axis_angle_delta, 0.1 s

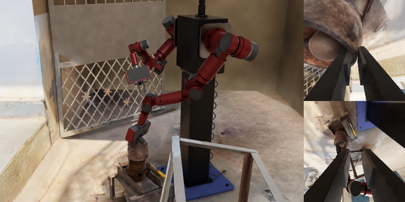R 347 -68 679, -11 45 -88, -98 12 18, 20. L 472 133 433, 19 -34 -92, 83 56 -3, 10. Camera 940 1740 1308, -32 -88 -34, -94 34 0

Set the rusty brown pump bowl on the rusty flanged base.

right position: 0.0 0.0 0.0; rotation: -0.05 0.96 -0.29 0.1; gripper: 2.0
left position: 0.0 -0.2 0.0; rotation: -0.87 0.30 0.40 0.4; gripper: 0.0
